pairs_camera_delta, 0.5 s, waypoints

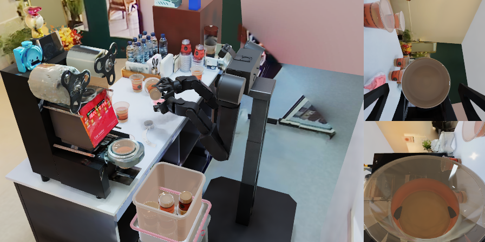R -135 -156 1828, -85 31 -43, 1 83 56, 63. L -121 -135 1799, -69 -41 60, 0 -82 -57, 99. Camera 1118, 0 -83 -56

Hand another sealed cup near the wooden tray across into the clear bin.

R: position x=+0 y=+0 z=+2 rotation rx=+0.2 ry=+0.1 rz=+0.0 grip=-41 | L: position x=-4 y=+0 z=-1 rotation rx=-0.4 ry=-0.5 rz=-0.1 grip=+1
